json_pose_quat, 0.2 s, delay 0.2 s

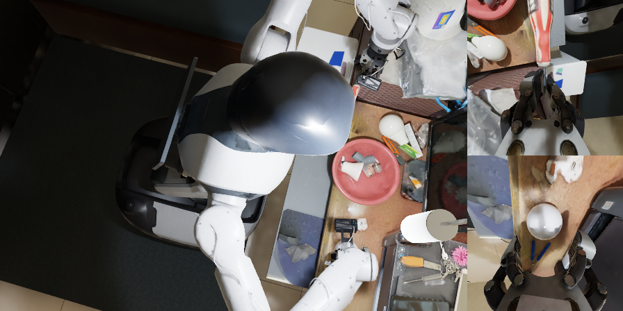R 415 -187 74, 16 18 -97, 95 22 20, 99. L 307 376 209, -4 -25 -97, -99 17 0, 6. Camera 51 -291 1393, -7 24 -97, 97 26 0
{"right": {"position": [0.415, -0.187, 0.074], "rotation": [0.008, 0.612, 0.781, 0.121], "gripper": 0.099}, "left": {"position": [0.307, 0.376, 0.209], "rotation": [0.097, 0.639, -0.759, 0.084], "gripper": 0.006}}

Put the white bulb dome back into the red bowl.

{"right": {"position": [0.419, -0.179, 0.034], "rotation": [0.006, 0.612, 0.782, 0.119]}, "left": {"gripper": 0.000}}
